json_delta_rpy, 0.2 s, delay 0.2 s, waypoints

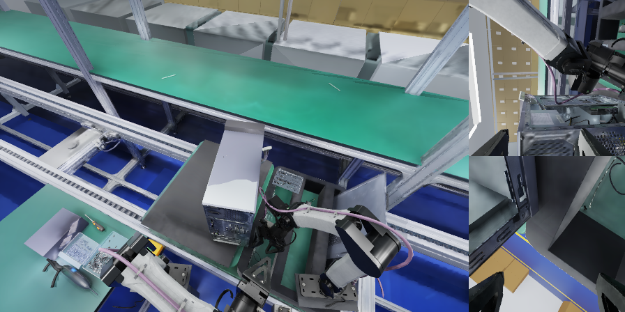R 112 -66 53, -40 54 -74, -10 -83 -55, 69. L -6 -46 325, 86 -49 -12, -14 0 -99, 52. Camera -117 29 890, 64 4 -77, 7 -100 1

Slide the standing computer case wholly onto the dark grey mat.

{"right": {"position": {"x": -5.0, "y": -2.7, "z": 5.0}, "rotation": {"roll": 1.3, "pitch": 1.0, "yaw": -0.5}, "grip": 0.78}, "left": {"position": {"x": 0.3, "y": 0.5, "z": -1.0}, "rotation": {"roll": 0.0, "pitch": 0.0, "yaw": 0.8}}}
